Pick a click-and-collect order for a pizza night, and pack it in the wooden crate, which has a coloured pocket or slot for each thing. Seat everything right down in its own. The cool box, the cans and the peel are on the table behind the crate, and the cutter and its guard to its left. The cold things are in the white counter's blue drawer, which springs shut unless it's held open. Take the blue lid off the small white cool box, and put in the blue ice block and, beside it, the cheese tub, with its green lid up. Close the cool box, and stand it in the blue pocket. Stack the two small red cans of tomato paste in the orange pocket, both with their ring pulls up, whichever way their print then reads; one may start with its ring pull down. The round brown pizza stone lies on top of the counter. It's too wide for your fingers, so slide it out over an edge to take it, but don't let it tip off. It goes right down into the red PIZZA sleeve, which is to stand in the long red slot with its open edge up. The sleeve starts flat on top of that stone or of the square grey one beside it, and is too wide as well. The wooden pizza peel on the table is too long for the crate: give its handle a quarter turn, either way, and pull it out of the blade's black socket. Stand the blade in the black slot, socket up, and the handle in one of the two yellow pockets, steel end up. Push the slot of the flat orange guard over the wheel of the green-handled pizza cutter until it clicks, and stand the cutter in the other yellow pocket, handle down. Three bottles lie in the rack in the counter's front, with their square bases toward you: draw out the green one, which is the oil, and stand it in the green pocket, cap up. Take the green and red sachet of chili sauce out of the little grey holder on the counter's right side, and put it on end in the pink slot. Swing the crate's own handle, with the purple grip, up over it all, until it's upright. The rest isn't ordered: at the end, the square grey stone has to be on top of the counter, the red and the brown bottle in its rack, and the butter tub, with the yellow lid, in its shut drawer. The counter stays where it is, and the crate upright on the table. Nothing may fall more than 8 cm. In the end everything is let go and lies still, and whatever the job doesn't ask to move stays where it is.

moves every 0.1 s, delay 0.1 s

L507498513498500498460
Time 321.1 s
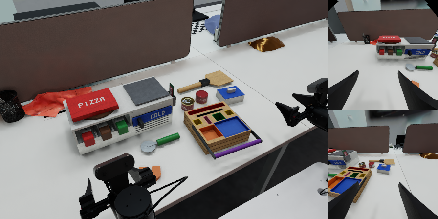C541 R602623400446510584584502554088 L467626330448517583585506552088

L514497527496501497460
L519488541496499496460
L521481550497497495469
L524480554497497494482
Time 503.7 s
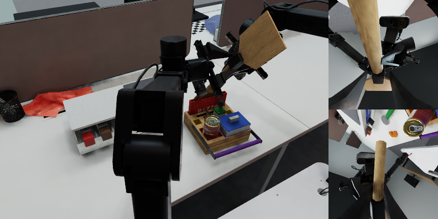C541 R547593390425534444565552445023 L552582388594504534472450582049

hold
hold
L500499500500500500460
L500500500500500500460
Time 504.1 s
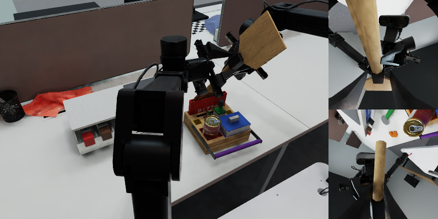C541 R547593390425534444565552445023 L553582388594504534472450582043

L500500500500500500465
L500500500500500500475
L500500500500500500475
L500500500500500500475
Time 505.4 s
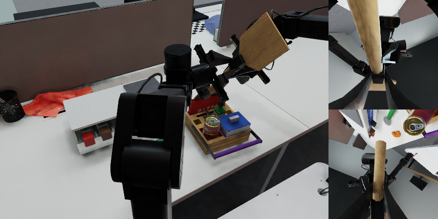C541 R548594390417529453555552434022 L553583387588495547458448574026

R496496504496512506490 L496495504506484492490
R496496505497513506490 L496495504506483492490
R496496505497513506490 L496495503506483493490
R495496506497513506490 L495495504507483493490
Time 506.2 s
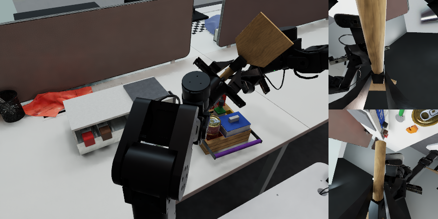C541 R547593390404514476528547416022 L553582388565476572428449547026

R496497505496514505490 L495496502508483494490
R496497504496514506490 L495497501508484494490
R497496503496513506490 L496496500508484494490
R497496503498509504490 L496497500506489496490
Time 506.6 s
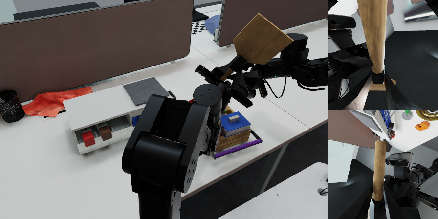C541 R547593391401508491511542410022 L553582388547465581417451528026

R497496503500504502490 L497497500503495499490
R497498503502502501490 L497498500
R498499503 L498499500
R498499503 L498499501
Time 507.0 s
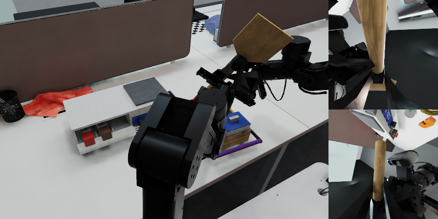C541 R547593391400506495507540409022 L553581388542462582415452521026

R498498503 L498499501
R498498503 L498499500
R499499502
hold
hold
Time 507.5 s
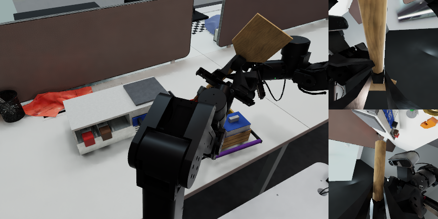C541 R546593391400505496506542409022 L552581389541462583415452520026

R499501502 L501498499
R498503502 L501497499
R497505503 L503495498
R497506503 L504492497
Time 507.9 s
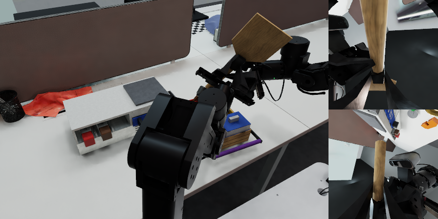C541 R546593391400505496506543410022 L552581389541462583415452520026

R497509503 L506490495
R497511503 L507487494502502499490
R498511504 L508487494503503499490
R498513504498502498490 L509485492504504499490
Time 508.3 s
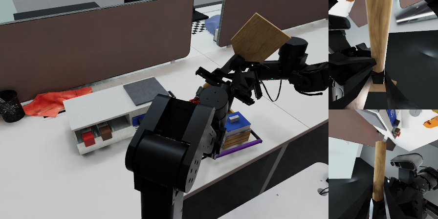C541 R545593392400503495506544410022 L551582389538465585415451519026

R497515504498502498490 L511481491504504498490
R498515504497502497490 L511481490505504498490
R499515504497502496490 L511481490506505498490
R499514504497502496490 L511480490507506498490
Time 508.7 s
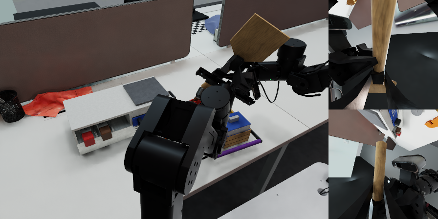C541 R544593392400501495505545411022 L551582390536467587414452518026

R499514503497502496490 L511480490507507498490
R499514503497502496490 L512480489507507498490
R499516503496502495490 L511482490506506499490
R499518503495502494490 L510484490506506499490
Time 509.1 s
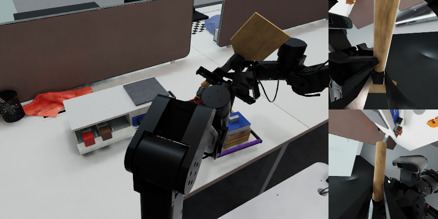C541 R544592392400500495505546412022 L551581390536466587414452517026

R499519503495502494490 L510485491505506499490
R500519503495502494490 L510486491505506499490
R500519503495502494490 L510486491505506499490
R501515502495502494490 L508490492506506499490
R503512501494502494490 L506494494506506499490
R504511500494502494490 L504497496505505499490
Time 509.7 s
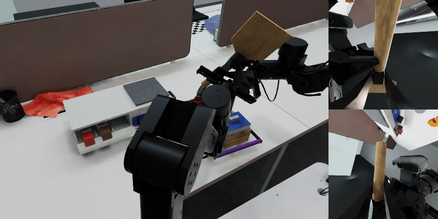C541 R545590391400499494505547412022 L552580389538464585414452518026

R503512501494503494490 L502502498503504500490
R503511501494502494490 L500505500502503500490
R503509501494502495490 L498509502
R503509501494501495490 L497510503
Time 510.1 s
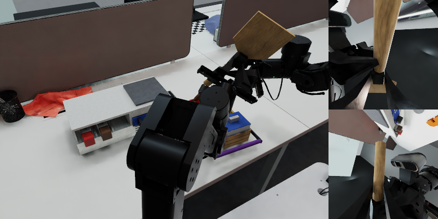C541 R546590391400501496504546411022 L553579388540460582414453519026

R502509501497497494490 L497509503496504503490
R501510500499493493490 L497510504493508506490
R501511499501490493490 L498511504492512507490
R502512499501489492490 L499513504491512507490
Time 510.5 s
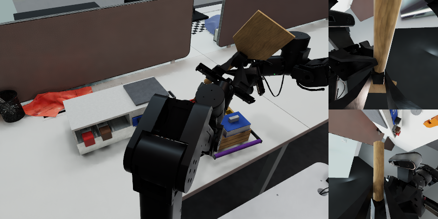C541 R545589391400504492509548413023 L552579388547462580417451526026

R502511497501488492490 L499512503491513507490
R502510496502488493490 L500511502491513507490
R502511496502488493490 L500511502491513507490
R503511495501488493490 L500511502490513507490
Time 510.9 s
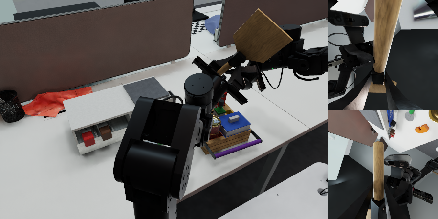C541 R546590392403511480523553418023 L552579388562472573426448542026

R502510496499492494490 L500510502492508504490
R502509495497496496490 L499510502495503502490
R502508496496498497490 L499509503497500501490
R501507497496499497490 L498508503
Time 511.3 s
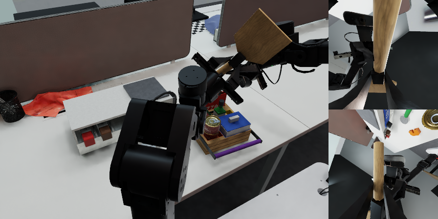C541 R546591392405515473531554422022 L552580388570478568432448552026

R501507497496499497490 L498508503
R501507497496499497490 L498507503
R501505497496499498490 L498506503
R501504497497499499490 L498505503
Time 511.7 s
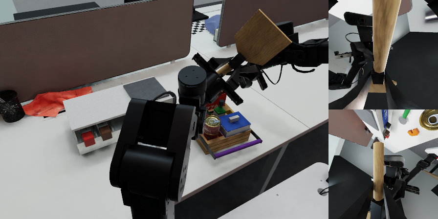C541 R546592392405516473532553421021 L553581388570479568433448553026

R500503497 L498503502
R500501497 L498503502
R500500498 L497501502
R500500498 L497501502
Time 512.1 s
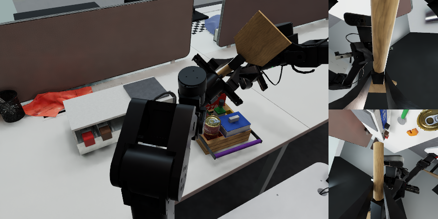C541 R546592392405517473532552420021 L553581388570480568433448554026

R500500498 L498501502
R500499498 L498501502
R500499498 L498500502
R500499498 L498500502
R500499498 L498500502
R500499498
R500499498 L498500501
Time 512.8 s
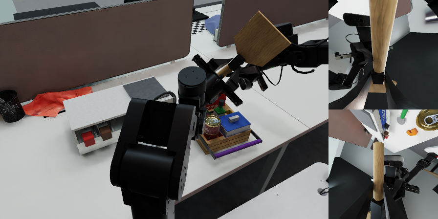C541 R546593392405517473532551420021 L553581388570480568433448553026

R500499498
R500500499 L500499500
R499502500 L501497500
R498504500 L501495499
R497506501 L502493498
R496507502 L504489497
R496509503 L505486495
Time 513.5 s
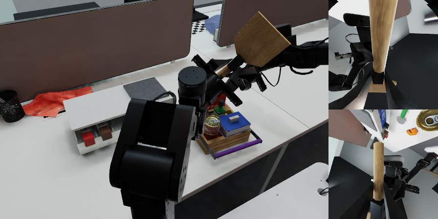C541 R546593392405516471533551420021 L552582389569482570433448553026

R497508503 L506486495
R496510504 L507483494502502498490
R495512505501502498490 L508479492503503498490
R495511505501503498490 L508479492504503498490
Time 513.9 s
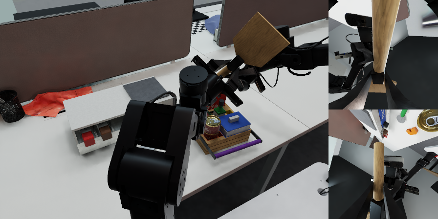C541 R545594392406514469534551421021 L552583389568485572432449553026

R496509505502503498490 L508478491505504497490
R496509505502504497490 L508477491506504497490
R496509505502504497490 L508477491506504497490
R496509505502504497490 L508477491506504497490
